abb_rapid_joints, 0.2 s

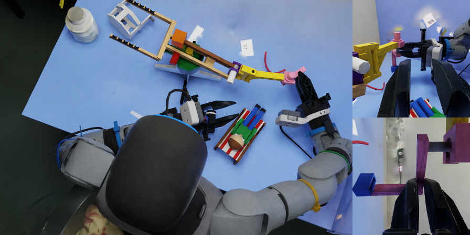R joints -54 -49 95 65 -17 -47 -66, 365 -194 123, 76 65 3, 0 -4 100, 7. L joints -9 29 -48 -23 -17 -5 1, 222 -71 163, 56 -81 17, -82 -57 0, 22. Camera -14 -32 1008, 20 8 -98, 36 -93 0
T_ROB_R: MoveAbsJ [-54.4,-48.5,95.4,65.3,-16.7,-47.2,-66.1], vmax, fine, tool0;
T_ROB_R: g_MoveTo 7.5;
T_ROB_L: MoveAbsJ [-9.2,29.3,-47.7,-22.8,-17.1,-5.3,0.7], vmax, fine, tool0;
T_ROB_L: g_MoveTo 22.5;

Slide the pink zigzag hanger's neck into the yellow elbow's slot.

T_ROB_R: MoveAbsJ [-54.5,-48.6,95.1,64.5,-16.0,-46.5,-65.4], vmax, fine, tool0;
T_ROB_R: g_MoveTo 0.0;
T_ROB_L: g_MoveTo 22.3;
